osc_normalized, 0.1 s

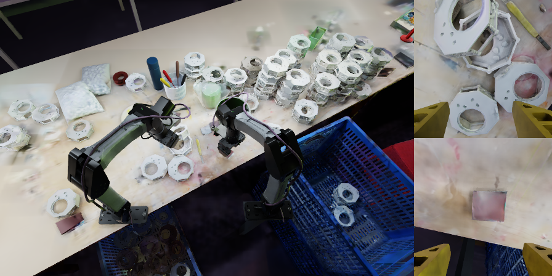R 269 -163 85, -4 -2 -100, 69 -72 -1, 65. L 280 121 169, 19 -12 -97, -56 -83 -1, 59. Camera -183 -30 979, 50 -2 -87, -4 -100 1

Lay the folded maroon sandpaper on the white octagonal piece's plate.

[0.004, 0.003, -0.017, 0.000, 0.000, 0.000, -0.40, 0.001, 0.019, 0.006, 0.000, 0.000, 0.000, -0.26]
